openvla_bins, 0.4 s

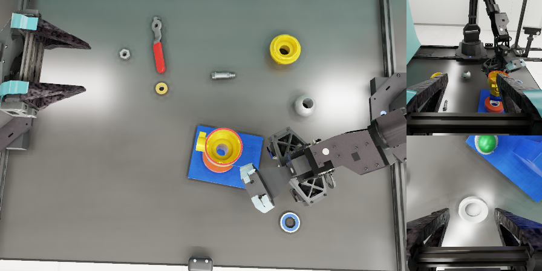R 182 74 784, -3 19 98, -46 -88 15, 58. L -182 -101 531, 100 4 -1, -4 98 -21, 62. Camera 811, 1 -18 -98

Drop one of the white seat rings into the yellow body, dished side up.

128 129 132 128 128 128 237 128 128 128 128 128 128 255
